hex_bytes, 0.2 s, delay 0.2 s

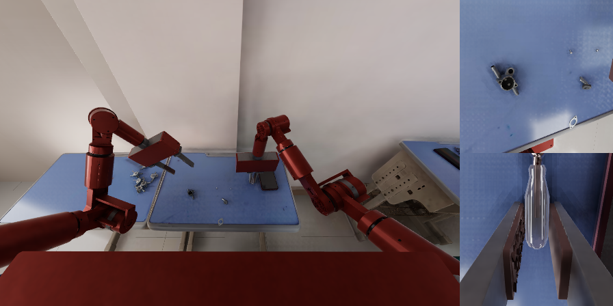R 104 623 392, -1 100 0, 100 1 5, 14. L -196 511 379, 50 86 8, 87 -50 0, 94. Base. Head 0 48. Camera 637, 0 74 67, 100 0 0

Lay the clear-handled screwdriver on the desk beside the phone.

800800800800800800B69800800800800800800003800800800800800
